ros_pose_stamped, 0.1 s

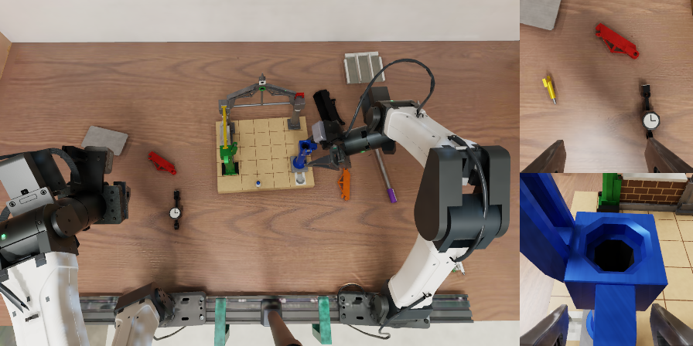R 353 -89 91, -6 86 -51, 100 8 2, 50. L 225 314 201, 48 0 -88, 0 -100 0, 50. Camera 62 32 784, 33 -1 -94, 0 -100 0
right_pose: {position: {x: 0.3529, y: -0.0891, z: 0.0906}, orientation: {x: -0.585, y: -0.642, z: -0.342, w: 0.360}}
right_gripper: {position: 0.0500}
left_pose: {position: {x: 0.2251, y: 0.3142, z: 0.2013}, orientation: {x: 0.969, y: 0.002, z: 0.249, w: 0.001}}
left_gripper: {position: 0.0500}

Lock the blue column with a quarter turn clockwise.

right_pose: {position: {x: 0.3519, y: -0.0837, z: 0.0872}, orientation: {x: -0.592, y: -0.631, z: -0.342, w: 0.366}}
right_gripper: {position: 0.0501}
left_pose: {position: {x: 0.2251, y: 0.3141, z: 0.2011}, orientation: {x: 0.969, y: 0.002, z: 0.248, w: 0.000}}
left_gripper: {position: 0.0501}
